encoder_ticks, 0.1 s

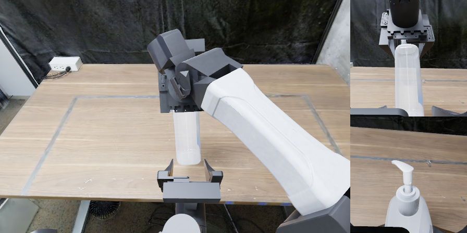R joints 38 121 132 -61 27 24, 440 10 250, 74 -1 -68, 3 -100 5, 66. L joints -61 95 33 75 -60 10, 310 2 187, 99 0 11, 0 -100 2, 74. Camera 38 21 643, 69 3 -73, 2 -100 -2
2475,3429,3554,1358,2360,2326,66,1353,3127,2418,2901,1362,2164,74

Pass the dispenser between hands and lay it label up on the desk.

2477,3386,3546,1367,2372,2333,25,1356,3143,2418,2894,1360,2166,74
